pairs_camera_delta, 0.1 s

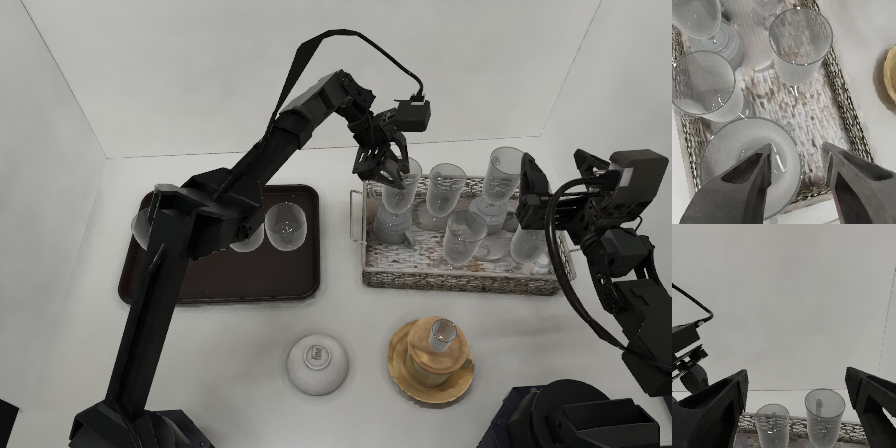R 291 -85 604, -11 -79 60, 99 -7 9, 67. L 117 -85 812, 58 61 54, -33 78 -53, 32. Camera 832, 0 -58 -81

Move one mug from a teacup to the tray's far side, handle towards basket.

R: position x=+0 y=+0 z=+0 | L: position x=-2 y=+17 z=+21 rotation rx=-0.6 ry=-0.2 rz=+0.2 grip=-1
